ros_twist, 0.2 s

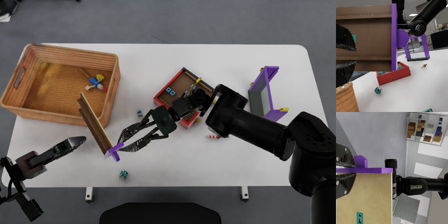R 319 116 201, -52 84 -15, 81 54 23, 9. L 340 234 192, 59 -79 -18, 10 29 -95, 19. Camera 146 -6 872, 39 -1 -92, 2 -100 2

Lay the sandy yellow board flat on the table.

right_twist: {linear: {x: 0.002, y: -0.021, z: -0.011}, angular: {x: -0.07, y: -0.12, z: 0.05}}
right_gripper: {position: 0.000}
left_twist: {linear: {x: -0.034, y: 0.048, z: 0.011}, angular: {x: 0.02, y: 0.01, z: 0.00}}
left_gripper: {position: 0.020}
